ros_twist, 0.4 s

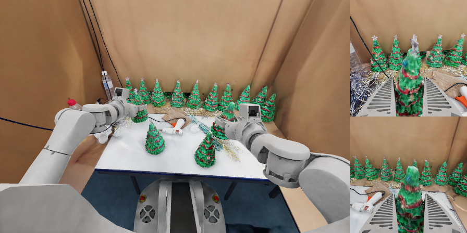R 248 -197 195, 91 2 -41, 2 -100 0, 73. L 416 232 146, 87 -17 -47, -19 -98 0, 73. Base. Camera -229 28 595, 77 0 -63, 0 -100 0

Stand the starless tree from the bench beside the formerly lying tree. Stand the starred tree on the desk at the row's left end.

right_twist: {linear: {x: 0.029, y: 0.144, z: 0.029}, angular: {x: -0.02, y: -0.01, z: 0.16}}
right_gripper: {position: 0.069}
left_twist: {linear: {x: -0.088, y: 0.022, z: 0.006}, angular: {x: 0.01, y: 0.01, z: -0.03}}
left_gripper: {position: 0.068}
cmd_vel: {linear: {x: 0.000, y: 0.000}, angular: {z: 0.000}}
